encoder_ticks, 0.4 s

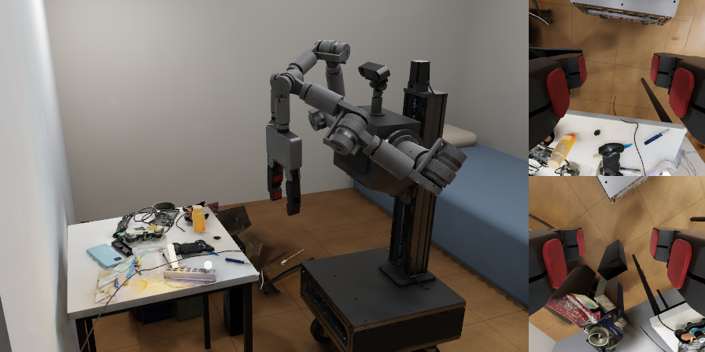R joints 72 104 -61 -91 3 -67 62, 375 -286 77, 0 0 -100, 53 85 0, 106. L joints -37 116 23 -20 -145 108 122, 464 47 127, -7 -9 -99, -11 99 -8, 106. Torso joints 348. Base. Camera 1092 1646 861, -31 -89 -34, -95 33 0
2863,3229,1356,1012,2078,1290,2758,106,1622,3364,2310,1824,398,3275,3440,106,348,0,0,2048

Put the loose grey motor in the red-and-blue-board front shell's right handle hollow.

2863,3229,1356,1012,2078,1290,2758,106,1622,3364,2310,1824,398,3275,3440,106,348,20,4,2048
